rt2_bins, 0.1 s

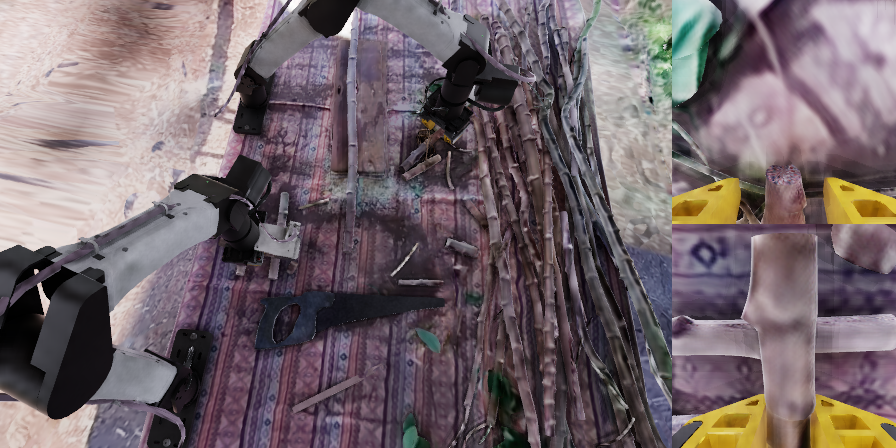R 93 -61 40, 10 0 -100, 1 -100 0, 18. L 461 286 26, 6 7 -100, 78 -62 0, 41. Camera 274 -247 729, -4 35 -93, 99 12 0

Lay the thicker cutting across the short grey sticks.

0 128 128 128 128 128 128 252 128 128 128 128 128 128 141
